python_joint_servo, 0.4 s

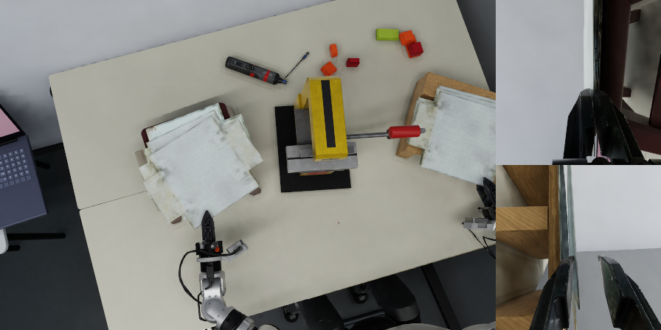R joints -1 -59 1 35 -40 -37 -35, 314 -339 114, 98 18 7, -7 -1 100, 23. L joints -45 57 -9 68 50 -48 21, 412 341 154, 98 -18 0, 0 0 -100, 2. Camera 350 260 1261, 14 -4 -99, -26 -97 0
right.servo_j([-0.014, -1.036, 0.023, 0.604, -0.694, -0.647, -0.619])
right.gripper.move(0.023)
left.servo_j([-0.789, 0.991, -0.162, 1.186, 0.879, -0.835, 0.365])
left.gripper.move(0.002)

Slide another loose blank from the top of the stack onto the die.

right.servo_j([0.058, -1.041, 0.014, 0.567, -0.690, -0.643, -0.618])
right.gripper.move(0.031)
left.servo_j([-0.783, 0.993, -0.152, 1.151, 0.858, -0.828, 0.334])
left.gripper.move(0.000)
